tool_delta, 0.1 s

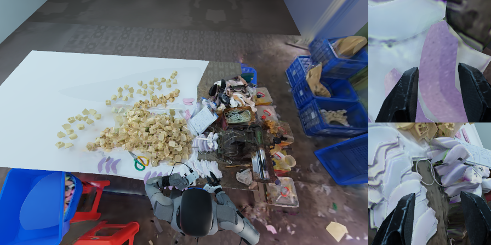R 170 1007 134, -37 35 86, 42 -76 49, 38. L 49 1090 112, 36 91 23, 53 1 -85, 31. Camera 1109, 0 89 46, 100 0 0

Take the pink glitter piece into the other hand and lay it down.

R509496507500505490499 L518494495500509495490
